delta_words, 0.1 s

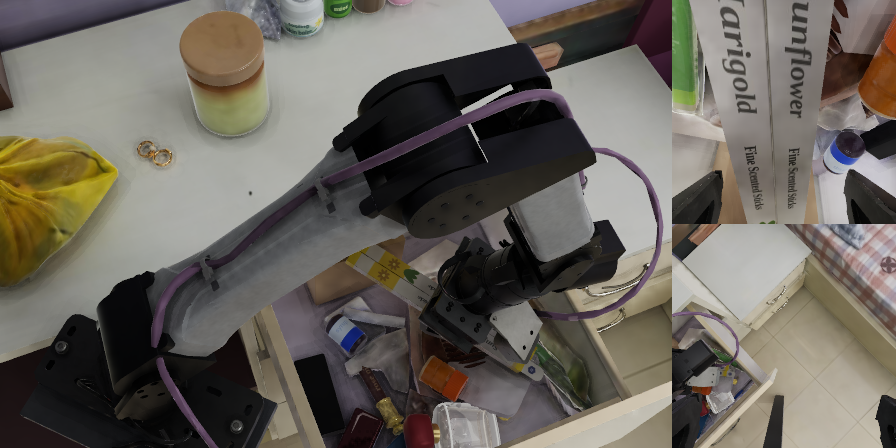R 415 401 255, 19 88 44, 91 1 -41, 90. L 131 849 348, -32 93 18, -50 -1 -86, 63. Camera 716, 1 88 47, 100 -1 0

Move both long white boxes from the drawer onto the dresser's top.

R right 0 L left 1 down 11 away 6 cw 1 close 1
